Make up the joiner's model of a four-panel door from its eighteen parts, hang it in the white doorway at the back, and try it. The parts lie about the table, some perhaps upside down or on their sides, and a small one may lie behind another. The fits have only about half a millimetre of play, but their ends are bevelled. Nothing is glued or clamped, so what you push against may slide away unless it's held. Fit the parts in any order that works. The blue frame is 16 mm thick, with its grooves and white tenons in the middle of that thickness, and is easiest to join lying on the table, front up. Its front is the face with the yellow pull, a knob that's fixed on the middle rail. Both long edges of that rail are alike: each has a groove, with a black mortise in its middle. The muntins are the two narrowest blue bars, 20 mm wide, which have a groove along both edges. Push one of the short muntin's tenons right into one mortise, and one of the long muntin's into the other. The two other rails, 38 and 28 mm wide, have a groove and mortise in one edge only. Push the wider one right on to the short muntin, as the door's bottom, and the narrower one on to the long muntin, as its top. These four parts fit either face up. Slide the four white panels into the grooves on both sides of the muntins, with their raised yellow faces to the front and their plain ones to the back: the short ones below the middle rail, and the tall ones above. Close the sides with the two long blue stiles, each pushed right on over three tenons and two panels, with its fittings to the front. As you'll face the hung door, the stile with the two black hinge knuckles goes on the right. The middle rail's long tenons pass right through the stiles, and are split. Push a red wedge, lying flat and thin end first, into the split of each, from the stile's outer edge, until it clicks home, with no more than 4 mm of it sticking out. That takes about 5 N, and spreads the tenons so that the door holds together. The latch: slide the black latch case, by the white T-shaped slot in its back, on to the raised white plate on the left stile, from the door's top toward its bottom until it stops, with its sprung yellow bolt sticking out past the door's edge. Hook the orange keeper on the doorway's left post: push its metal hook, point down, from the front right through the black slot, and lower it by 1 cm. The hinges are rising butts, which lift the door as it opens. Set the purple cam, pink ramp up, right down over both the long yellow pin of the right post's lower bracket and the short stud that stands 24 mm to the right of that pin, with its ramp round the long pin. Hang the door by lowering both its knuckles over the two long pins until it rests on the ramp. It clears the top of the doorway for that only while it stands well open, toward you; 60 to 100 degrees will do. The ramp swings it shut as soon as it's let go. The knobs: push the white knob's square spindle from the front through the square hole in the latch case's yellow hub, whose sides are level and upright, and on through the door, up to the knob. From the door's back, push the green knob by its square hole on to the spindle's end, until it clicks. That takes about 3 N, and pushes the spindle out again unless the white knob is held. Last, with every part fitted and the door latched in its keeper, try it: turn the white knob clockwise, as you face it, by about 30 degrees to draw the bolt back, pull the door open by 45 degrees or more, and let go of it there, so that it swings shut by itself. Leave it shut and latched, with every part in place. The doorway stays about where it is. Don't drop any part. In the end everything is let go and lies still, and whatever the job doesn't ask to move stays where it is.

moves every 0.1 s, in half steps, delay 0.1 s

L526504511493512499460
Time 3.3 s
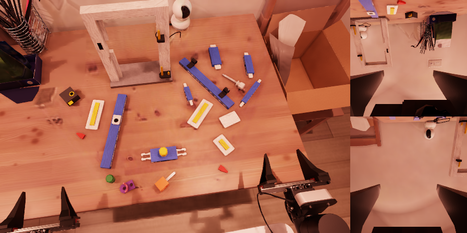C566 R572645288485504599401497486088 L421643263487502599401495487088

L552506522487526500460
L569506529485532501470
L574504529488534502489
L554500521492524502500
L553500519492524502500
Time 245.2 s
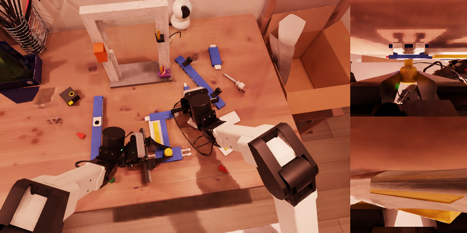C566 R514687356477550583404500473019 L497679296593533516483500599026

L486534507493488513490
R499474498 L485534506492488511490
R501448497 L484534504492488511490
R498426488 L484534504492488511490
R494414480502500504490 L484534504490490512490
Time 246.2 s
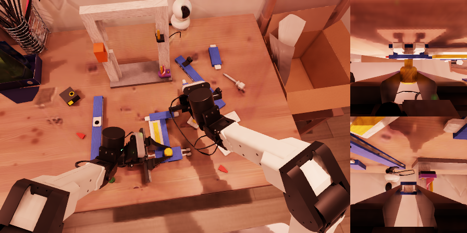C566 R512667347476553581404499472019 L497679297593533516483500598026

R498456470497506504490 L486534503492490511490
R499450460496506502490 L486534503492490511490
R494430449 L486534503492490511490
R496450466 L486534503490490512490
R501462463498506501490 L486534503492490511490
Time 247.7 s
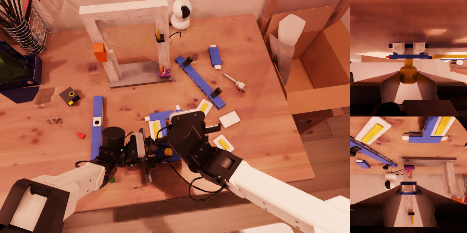C566 R505651312481561577403498478020 L497679297593533516483500598026

R496494454502508504490 L486534503492490511490
R504492457504508503490 L486534503492490511490
R504488444505510502490 L486534503492490511490
R502490427505508502490 L484534504492490511490
R505490454505508502490 L484534504492490511490
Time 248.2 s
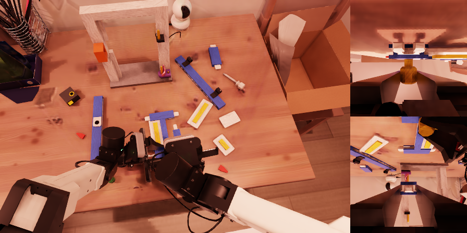C566 R503652297484561577402500480020 L497679297593533516483500598026

R509494457508508503490 L486534503490490512490
R507496444511508503490 L486534503492490511490
R506498429511506503490 L486534503492490511490
R498520454511506503490 L486534503492490511490
R490542476511506503490 L486534503492490511490
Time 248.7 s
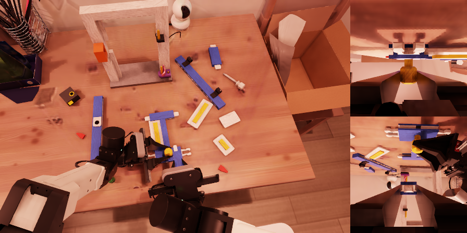C566 R504655282485558580402502481020 L497679297593533516483500599026

R482556487510506506490 L484534504492490511490
R486530494508504507490 L484534504492490511490
R489530492509504509490 L486534503492490511490
R490542489511504508490 L486534503492490511490
R490558485510504506490 L486534503492490511490
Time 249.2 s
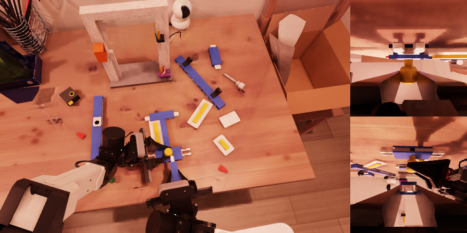C566 R501668278486555582402502481020 L497679297593533516483500599026

R493554488510504506490 L486534503492490511490
R495546491508504507490 L484534504492490511490
R499536494508504507490 L484534504492490511490
R497514499506504508490 L486534503492490511490
R497510504505504506490 L486534503492490511490
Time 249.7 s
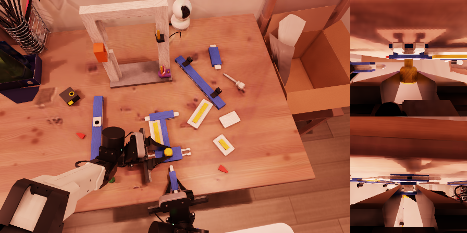C566 R501682274485552584402502481020 L497679297593533516483500599026

R498512505505504504490 L486534503492490511490
R502516504504502503490 L486534503492490511490
R500510504505502504490 L486534503492490511490
R498506505505502504490 L484534504492490511490
R498500510504504503490 L484534504492490511490
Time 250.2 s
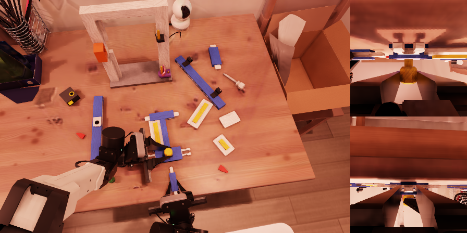C566 R500687274485551585402501482020 L497679297593533516483500599026

R499498514 L486534503492490511490
R499500514 L486534503492490511490
R497500515 L486534503492490511490
R497500508 L486534503492490511490
R498500505 L484534504492490511490
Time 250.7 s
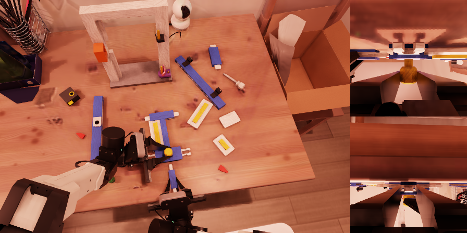C566 R500687277485550585401500483020 L497679297593533516483500599026

L484534504490490512490
L486534503492490511490
L486534503492490511490
L486534503492490511490
L486534503492490511490
L484534504492490511490
R499498498 L484534504492490511490
L486534503492490511490
L486534503492490511490
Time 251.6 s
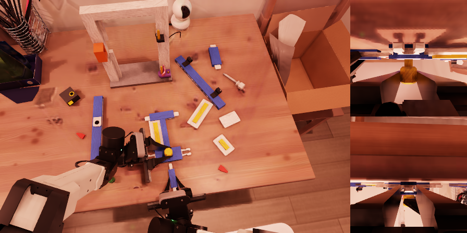C566 R500687277485550585402501483020 L497679297593533516483500599026

L486534503492490511490
L486534503492490511490
L486534503492490511490
L484534504490490512490
L484534504492490511490
L486534503492490511490
L486534503492490511490
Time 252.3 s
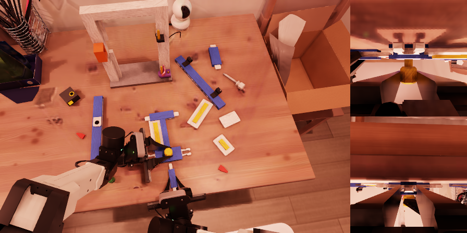C566 R500687277485550585402500483020 L497679297593533516483500599026

R499498503 L486534503492488511490
R496498505 L486534503492490511490
R497496508 L486534503490490512490
R497496511503500501490 L486534503490490512490
R497496511 L486534503492490511490
R495496512 L486534503492490511490
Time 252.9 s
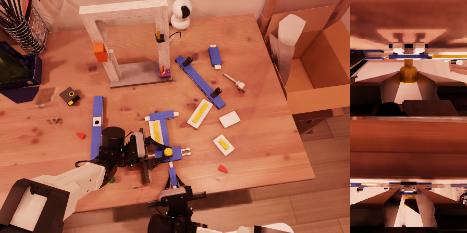C566 R500687279486550585401500483020 L497679297593533516483500598026

R497498511 L486534503492490511490
R497498511 L486534503492490511490
R495496512 L486534503492490511490
R494496514 L484534504492490511490
R493496517 L486534503492490511490
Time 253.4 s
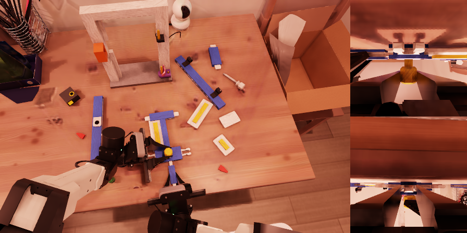C566 R500687280486551585402501483020 L497679297593533516482500598026

R491496521 L486534503492490511490
R491496521 L487534500490490512490
R500500500500500500490 L490532498491492509490
R500500500 L490532494489494510490
L492530493491494509490
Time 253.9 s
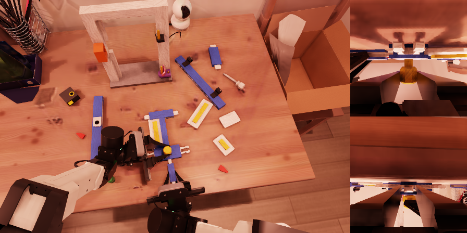C566 R499687282485551585402502482020 L497678298592533519481499598026

L492532493491494509490
L492532493491494509490
L493530495489494508490
L493530495489494508490
R497500495 L492530493489494508490
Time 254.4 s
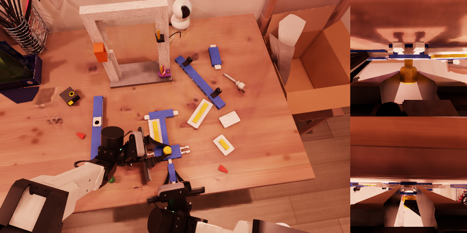C566 R499687282485551585402502482020 L497678298592533519480499598026

R496500488502498504490 L492530493491494509490
R499500494 L492530493491494509490
R500500496 L492532493490494507490
R497500499 L493532495489496508490
R496498502 L493528495489496508490
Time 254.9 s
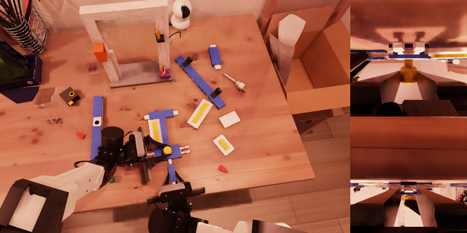C566 R499687281485550585402500482020 L497678298592533519480499598026

R496498505 L492530493490496507490
R495498507 L492530493491494509490
R495498507 L492528493493494508490
R493498508 L492530493491494509490
R496496509 L492530493490496507490
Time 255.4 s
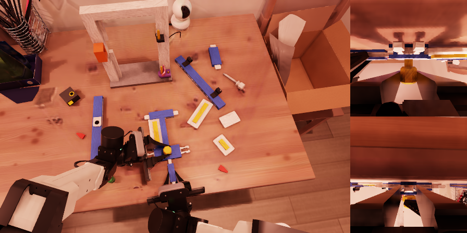C566 R499687282485550585402501482020 L497678298592534519480499598026

R501496511501500502490 L492530493490496507490
R499498512 L492528493490496507490
R499498512 L494528492490496507490
R497498511 L494528492490496507490
R493496513 L494528492490496507490
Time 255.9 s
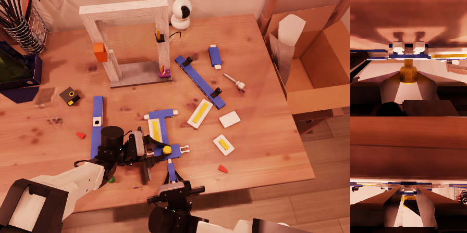C566 R499687282484550585402502481020 L496678298592534519480499598026

R493498517 L494528492490496507490
R495498521 L494528489490496507490
R500500500500500500490 L495530487490498507490
R500500500 L497530486488498507490
L496530484488498507490
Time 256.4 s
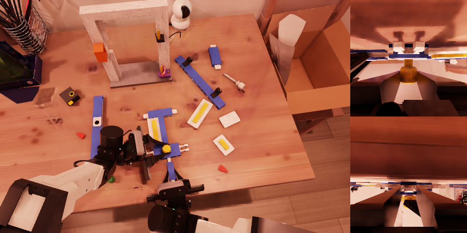C566 R499687283484550585402502481020 L496678299592534521479498598026

L496528484488498507490
R501500497 L496530484488498507490
R502500495 L496530484488498507490
R502500495500498500490 L496530484488498507490
R502500495 L496530484488498507490
R502500495502496499490 L496530484488498507490
R502500495 L496530484488498507490
R500498496 L496530484488498507490
L497530486488498507490
L497530486488498507490
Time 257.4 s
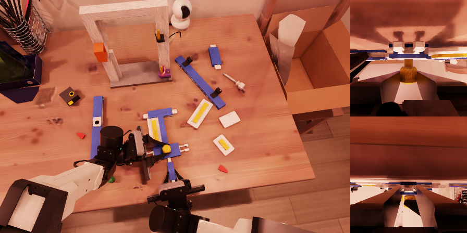C566 R499687283483550585402501480020 L496678299592534521478498598026

L496530484488498507490
L497530486488498507490
L497530486488498507490
L497528486488498507490
L497528486488498507490
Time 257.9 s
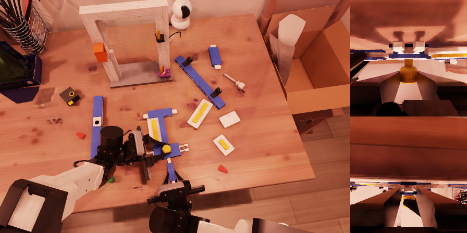C566 R499687282483550585402502479020 L496678299592534521478498598026

R498500501 L497528486488498507490
L497530486488498507490
R496500502 L496530484488498507490
R497500504 L497528486488498507490
R498500505 L497528486488498507490
R499500507 L497530486488498507490
R497500508 L497530486488498507490
R496500509 L497530486488498507490
R496500509 L497528486488498507490
R494498510 L497528486489498506490
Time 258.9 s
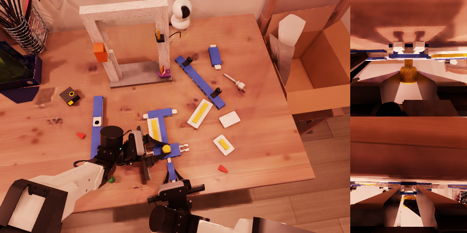C566 R499687283483550585402503479020 L496678299592534521478498598026

R500500500500500500490 L497530486489498506490
L497528486489498506490
L497528486488500507490
L497528486488500507490
L496528484489498506490
L496528484489498506490
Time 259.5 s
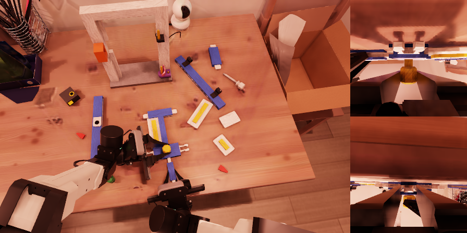C566 R499687283483550585402503479020 L496678299592534521479498598026

L497528486489498506490
L497528486488498507490
L497528486488498507490
R499500498 L497528486488498507490
R497500495500498504490 L497530486488498507490
R499500494 L497530486488498507490
R499500494 L497528486488498507490
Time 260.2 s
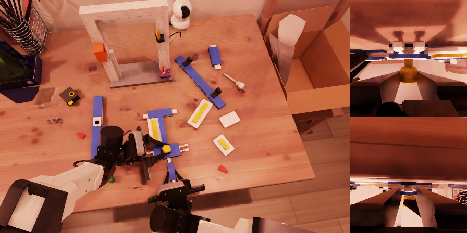C566 R499687283483550585402502479020 L496678299592534521478498598026

R500500496 L497528486488498507490
R500500496 L497528486488498507490
R500500496 L496530484488498507490
R500500496 L497530486488498507490
L496530484488500507490
L497530486488498507490
L497528486489498506490
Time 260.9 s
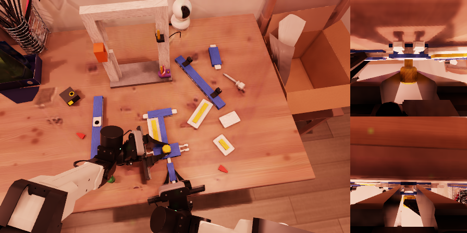C566 R499687282482550585402501479020 L496678299592534521478498598026

L497528486489498506490
L497528486489498506490
L497528486488498507490
R498500501499500503490 L497528486488498507490
R499500503 L497528486488498507490
R498500505 L496530484488498507490
